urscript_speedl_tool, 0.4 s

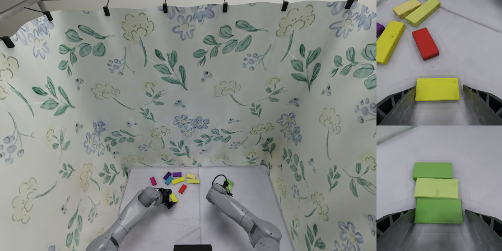R 206 1242 553, 37 82 43, 76 0 -65, 65. L -141 1239 499, 48 82 31, 55 0 -84, 66. Camera 1254, -2 73 68, 100 3 0

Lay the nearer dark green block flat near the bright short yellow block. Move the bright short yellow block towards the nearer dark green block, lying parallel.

speedl(in_tool([0.011, 0.000, -0.016, 0.00, -0.01, 0.00]), a=5) # right
rq_move(196) # right
speedl(in_tool([0.010, 0.001, -0.015, 0.00, 0.00, 0.00]), a=5) # left
rq_move(201) # left
